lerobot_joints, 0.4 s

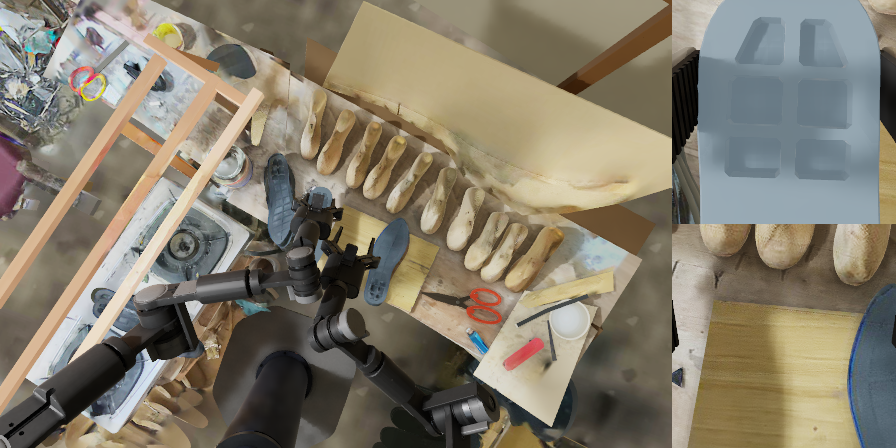R joints -47 93 34 -89 -1 95 54, 579 -58 171, 65 -3 -76, 0 -100 4, 75. L joints -129 -107 151 -63 -3 87 -69, 635 59 113, 42 5 -90, 12 -99 0, 59. Camera 535 -17 1364, 4 1 -100, 33 -94 0
{"right_j1.pos": -46.9, "right_j2.pos": 93.0, "right_j3.pos": 34.2, "right_j4.pos": -89.1, "right_j5.pos": -0.7, "right_j6.pos": 94.5, "right_j7.pos": 54.4, "right_grip.pos": 100, "left_j1.pos": -128.7, "left_j2.pos": -107.2, "left_j3.pos": 151.3, "left_j4.pos": -62.9, "left_j5.pos": -2.6, "left_j6.pos": 87.2, "left_j7.pos": -68.8, "left_grip.pos": 79}

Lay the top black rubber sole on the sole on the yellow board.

{"right_j1.pos": -51.1, "right_j2.pos": 99.4, "right_j3.pos": 17.9, "right_j4.pos": -80.9, "right_j5.pos": -16.6, "right_j6.pos": 79.9, "right_j7.pos": 68.6, "right_grip.pos": 100, "left_j1.pos": -128.7, "left_j2.pos": -107.2, "left_j3.pos": 151.3, "left_j4.pos": -62.9, "left_j5.pos": -2.6, "left_j6.pos": 87.2, "left_j7.pos": -68.8, "left_grip.pos": 65}
